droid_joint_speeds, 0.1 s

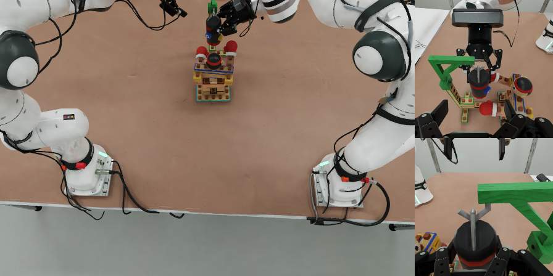R joints 31 19 6 -108 78 134 -113, 497 16 286, -5 86 -51, 100 6 1, 61. L joints 13 -5 -42 -118 -54 128 87, 487 115 388, 4 -71 -71, -100 -6 1, 89. Camera -307 -3 1138, 36 2 -93, 5 -100 -1

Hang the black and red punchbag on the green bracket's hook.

[0.01, 0.01, -0.02, 0.01, 0.01, 0.01, -0.01, 0.77, 0.00, 0.00, 0.00, 0.00, 0.00, 0.00, 0.00, 0.00]
